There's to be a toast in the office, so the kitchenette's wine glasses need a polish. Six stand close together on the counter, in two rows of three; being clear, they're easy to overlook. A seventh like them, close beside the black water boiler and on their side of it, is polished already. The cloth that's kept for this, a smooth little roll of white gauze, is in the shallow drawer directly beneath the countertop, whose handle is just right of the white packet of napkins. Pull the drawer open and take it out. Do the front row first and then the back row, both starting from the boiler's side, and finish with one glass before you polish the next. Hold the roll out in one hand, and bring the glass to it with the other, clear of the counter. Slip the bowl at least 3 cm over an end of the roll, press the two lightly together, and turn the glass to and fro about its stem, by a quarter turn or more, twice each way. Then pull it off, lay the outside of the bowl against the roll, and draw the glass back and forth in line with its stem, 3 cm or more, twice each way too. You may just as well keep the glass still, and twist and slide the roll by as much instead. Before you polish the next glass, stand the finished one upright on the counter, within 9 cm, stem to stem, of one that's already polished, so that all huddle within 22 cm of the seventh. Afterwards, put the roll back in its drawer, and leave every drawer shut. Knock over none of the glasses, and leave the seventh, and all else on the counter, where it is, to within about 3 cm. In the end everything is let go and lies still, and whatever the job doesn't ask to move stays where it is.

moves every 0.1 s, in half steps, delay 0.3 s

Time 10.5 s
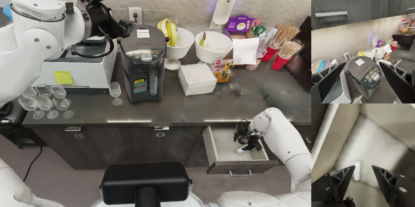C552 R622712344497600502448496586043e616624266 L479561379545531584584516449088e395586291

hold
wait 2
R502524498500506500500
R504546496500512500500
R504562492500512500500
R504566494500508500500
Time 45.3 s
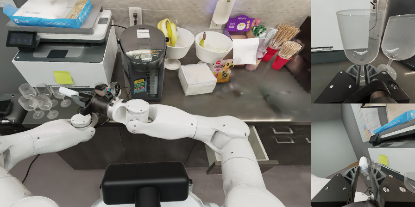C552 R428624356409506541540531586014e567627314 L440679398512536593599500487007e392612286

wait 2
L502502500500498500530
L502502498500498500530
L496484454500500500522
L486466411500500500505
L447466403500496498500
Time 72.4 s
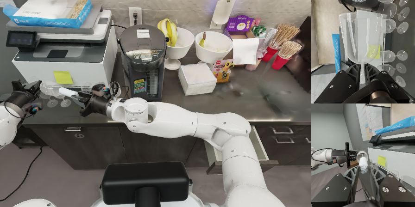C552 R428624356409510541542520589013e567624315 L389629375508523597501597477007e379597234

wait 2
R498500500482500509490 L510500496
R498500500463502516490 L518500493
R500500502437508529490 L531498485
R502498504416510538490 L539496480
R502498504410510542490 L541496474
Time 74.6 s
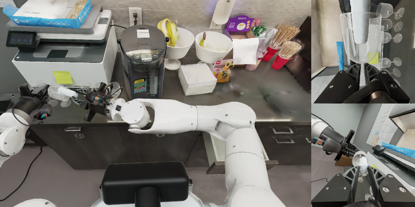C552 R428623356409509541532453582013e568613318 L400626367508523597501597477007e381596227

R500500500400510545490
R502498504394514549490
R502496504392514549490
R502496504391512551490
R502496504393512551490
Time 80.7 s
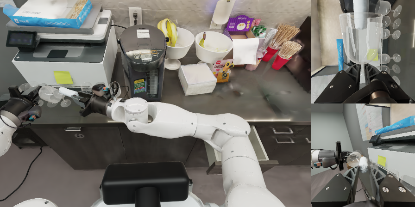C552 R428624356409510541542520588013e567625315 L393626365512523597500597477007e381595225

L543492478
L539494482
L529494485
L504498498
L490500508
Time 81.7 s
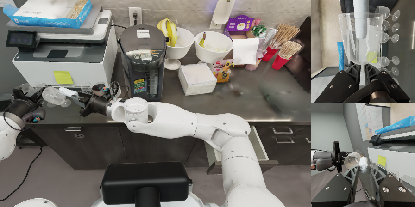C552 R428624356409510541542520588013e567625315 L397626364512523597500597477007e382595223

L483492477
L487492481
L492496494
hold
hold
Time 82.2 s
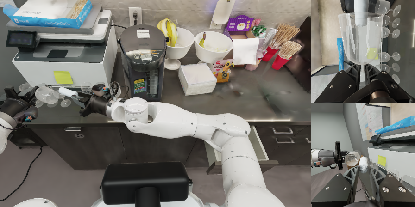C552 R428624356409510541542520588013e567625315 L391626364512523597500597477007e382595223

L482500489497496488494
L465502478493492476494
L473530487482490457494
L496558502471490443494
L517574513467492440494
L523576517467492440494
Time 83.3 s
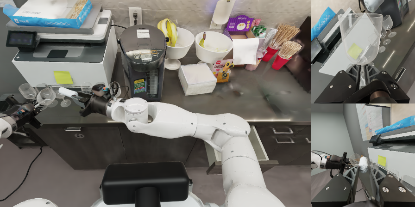C552 R428624356409510541542520588013e567625315 L392646364523541588565561455007e380597231

L557596563495462446494
L559588573496468454494
L552578579496476464494
L538546584497488480494
L530526584498498494494
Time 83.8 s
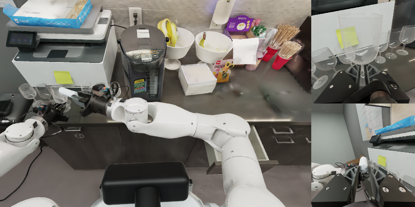C552 R428624356409510541542520588013e567625315 L400667378515537592597512479007e379602251

L517514565
L514520541
L507522516
L504518506
L502510502
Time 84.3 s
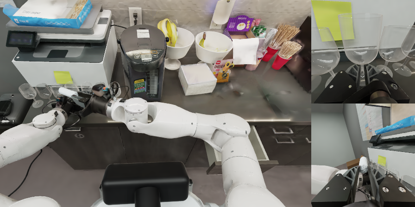C552 R428624356409510541542520588013e567625315 L407677396511536593599499488007e383609271

L502504502
L502502502
hold
L500502498500500500530
L500500496500500500530
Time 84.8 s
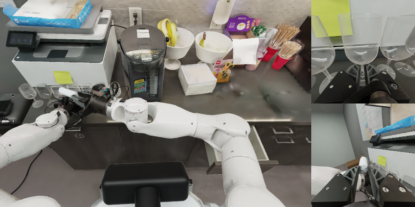C552 R428624356409510541542520588013e567625315 L407679397512536593599500488007e384610273

L490482447500500500522
L481464401500500500505
L428468411500492500500
L389480441502486500500
L399492471504486500500
L425504486502488500500
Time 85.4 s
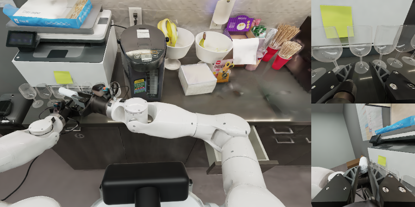C552 R428624356409510541542520588013e567625315 L407676388513536593599499487035e381607265

L464506494
L486504497
L498502498
hold
hold
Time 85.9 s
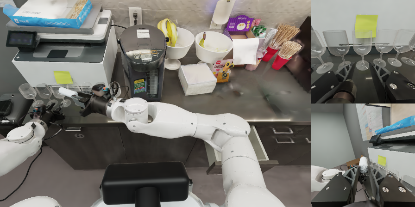C552 R428624356409510541542520588013e567625315 L388673381504534594600499496035e379605256

L498502498
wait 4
L499508518
L500514536
L507522556
L511526567
L511520559
L512514547
L509506526
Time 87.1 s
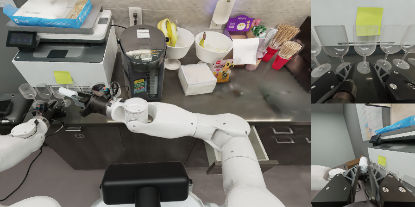C552 R428624356409510541542520588013e567625315 L387677388503535594600499497035e380607262

L508500510
L504498504
L502498502
L502496502
L502496504
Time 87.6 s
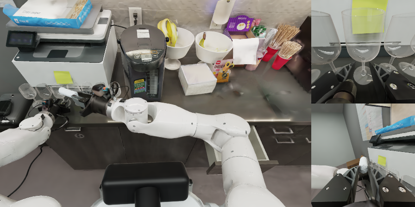C552 R428624356409510541542520588013e567625315 L388680395504534594600499496035e383610270

L502498502
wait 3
L500500500500500502465
L502500500500500502465
L502500500500502500479
L502500500500502500494
L498500500500500500494
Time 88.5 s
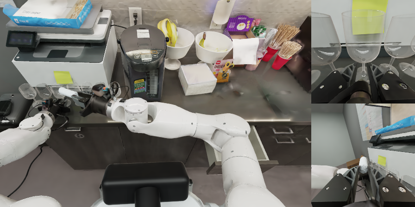C552 R428624356409510541542520588013e567625315 L388680395504534594600500496014e383610270

L498500500500498500494
L498484500
L502470500500502502494
L498422494504504510494
L495384486505506518494
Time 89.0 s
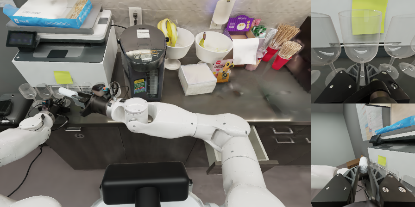C552 R428624356409510541542520588013e567625315 L388679395504534594600499496007e383610269

L491372480508510534494
L489380475510514549494
L489406471511516557494
L489422471511516559494
L490444467509518559494
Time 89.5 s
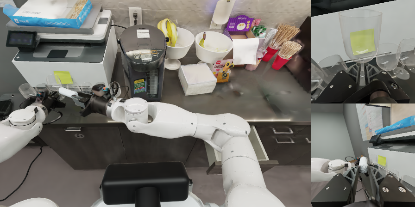C552 R428624356409510541542520588013e567625315 L389660391505534594597520488007e379604260

L491448472509518559494
L489456471509518559494
L491454472509518560494
L489456469509518560494
L491456470509518560494
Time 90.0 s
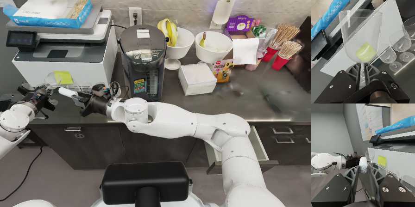C552 R428624356409510541542520588013e567625315 L388645385504529596573565478007e378600248

L493454470509518559494
L499452470509518559494
L507458476508512538494
L515466483505506520494
L512482491502502508494
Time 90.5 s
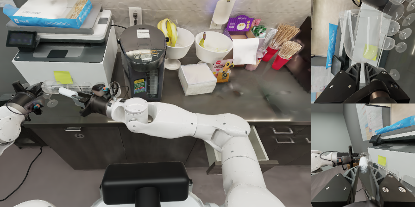C552 R428624356409510541542520588013e567625315 L387634377507524597516596475007e378599238

L502490496
L496494500
L498494500
L498494500
L498496500
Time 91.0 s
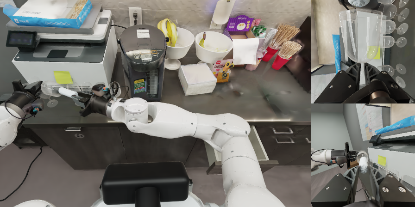C552 R428624356409510541542520588013e567625315 L390629374509523597501597477007e379598234

hold
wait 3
R500500502520498491490 L510500496
R500500502539496484490 L520500495
R500502500563492471490 L535498488
R502504500582490462490 L541496480
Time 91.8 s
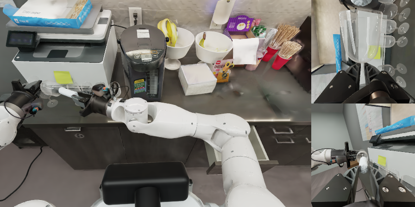C552 R428624356409509541542517589013e567624315 L390628374508522597501597477007e379598233

R502504502588490458490 L541496472
R502506502588492458490 L538496468
R500506502564494469490 L525498471
R500504500541496480490 L513498479
R500502500482502507490 L503500488
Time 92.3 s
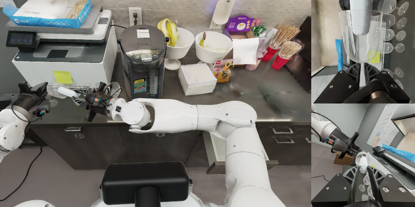C552 R428623356409509540530447579013e568612319 L398627370508522597501598478007e380598230

R502502502426508533490 L500502496
R502500502402512545490
R502500502394512549490
R502496504392512549490
R502496504392514549490
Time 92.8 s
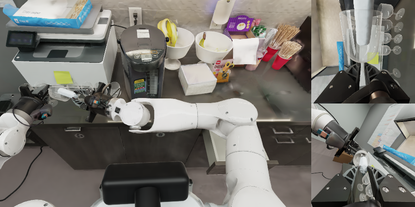C552 R428624356409510540533458585013e567612318 L401626366508522597501597478007e381597227

R502496506392514549490
R502498504392512549490
R504498506400512547490
R504498506406512544490
R502500506486504507490
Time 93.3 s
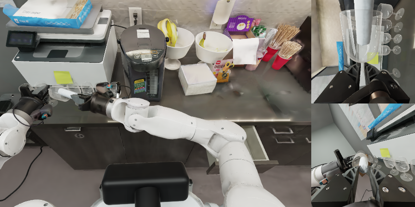C552 R428624355409511540537563569013e565632312 L401626366508522597501597477007e381597227

R502500506565496471490
R502500502600490455490
R500500500606488451490
R500504500609488449490 L500500498
R500504498606488451490
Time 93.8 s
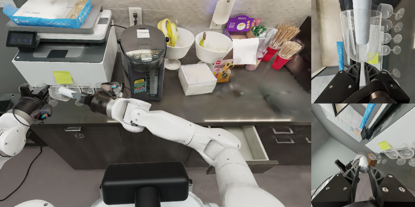C552 R428624356409509541534574559013e563637310 L401626366508522597501597478007e381597227

R502504498606488451490
R502504498608490451490
R500504500602490453490
R500506500594490454490
R500504500512498493490
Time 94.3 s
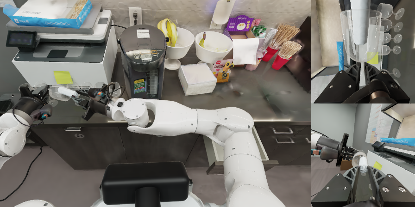C552 R428623356409509541539484591013e568619317 L401626366508522597501597478007e381597227

R502506502433506527490
R502502502402512543490
R502496504394514549490
R502496502391512551490
R502496502393512551490
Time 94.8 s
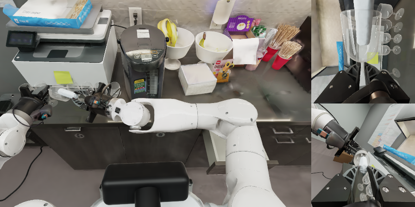C552 R428624356409510540533458585013e567612318 L401626366508522597501597477007e381597227

R502496506392514549490
R500496504392514549490
R502494506400512547490
R502498504406512544490
R504500508488504505490
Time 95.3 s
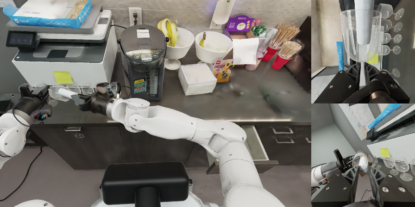C552 R428624355409510540537563568013e565632312 L401626366508522597501597477007e381597227

R502500504565494471490
R502500502598490457490 L500500498
R500502500606488451490
R500504498609488449490
R500502500608488451490
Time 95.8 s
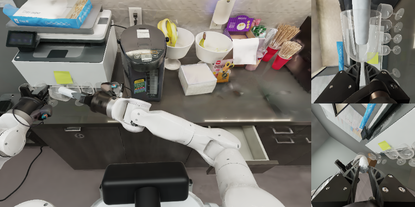C552 R428624356409509541534573559013e563637309 L401626366508522597501597477007e381597227

R502504500607488449490
R502506500609490449490
R502504500602490453490
R502506500592490456490
R500504500551494476490
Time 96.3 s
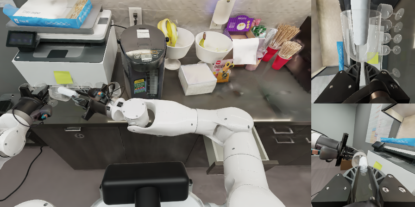C552 R428623356409509541537472589013e568617317 L401626366508522597501597478007e381597226

R500504500512500493490
hold
hold
hold
hold
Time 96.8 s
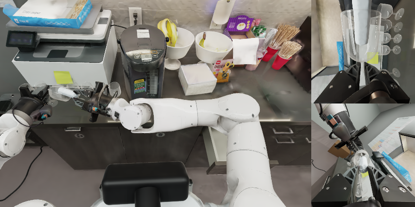C552 R428624356409509541521426564013e567605320 L401626366508522597501597478007e381597227

R500500500480502509490 L493502514500506500494
R500500500457504520490 L489506527500510498494
R500500500430508533490 L464508536
R502498502410510542490 L452508536
R502496502412510542490 L443504521
R502494504420508536490 L443502509
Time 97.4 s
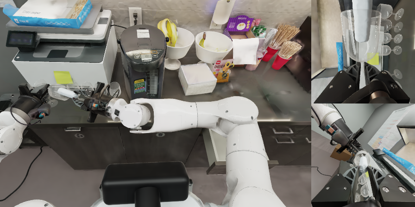C552 R428624356409510541529444578013e567609319 L399627369512522597501597477007e380597229

R500496502443506527490 L455494482
R500494504465506518490 L466488460
R500498502484502509490 L500488454
L530490457
L533496488
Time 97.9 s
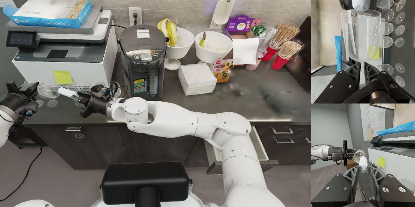C552 R428624356409510540542514590013e567624315 L388627370513522597501597477007e380597230

L513500515
L511500515
L514498503
L531496489
L543494480
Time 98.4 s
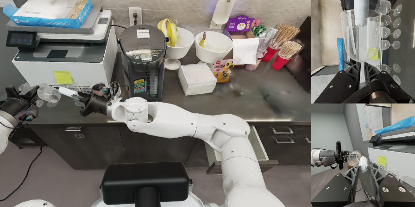C552 R428624357409510541542519589013e567625315 L392626365512522597501597477007e381597224

L539494482
L527494485
L504496498
L490500508
L469502519
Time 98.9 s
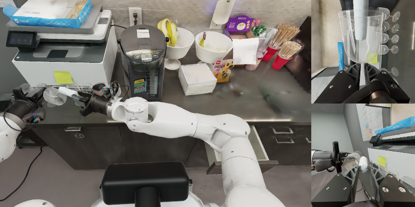C552 R428624356409509541542520589013e567625315 L399626363512522597501597477007e382596223

L457504526
L461502522
L473500517
L496498506
L512496497
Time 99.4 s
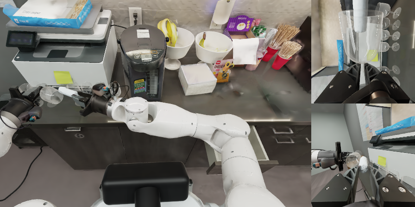C552 R428624356409509541542520589013e567625315 L393626365513523597501597477007e381596224

L533494486
L543492480
L539492482
L529494485
L506498498
